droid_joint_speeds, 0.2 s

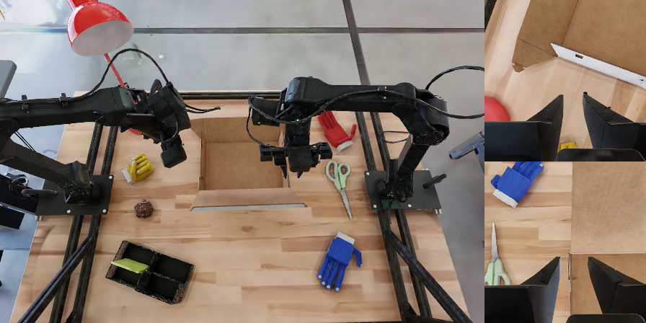R joints -15 106 91 -83 -26 -107, 8 -138 155, -46 -3 -89, -1 100 -2, 29. L joints 22 80 58 -48 -3 3, 126 177 130, 18 -30 -94, -93 -36 -7, 18. Camera -253 8 834, 40 -2 -92, -2 -100 1

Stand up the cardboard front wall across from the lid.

[0.00, 0.00, 0.00, 0.00, 0.00, 0.00, 0.63, 0.03, -0.05, -0.11, 0.13, -0.08, -0.33, 0.79]
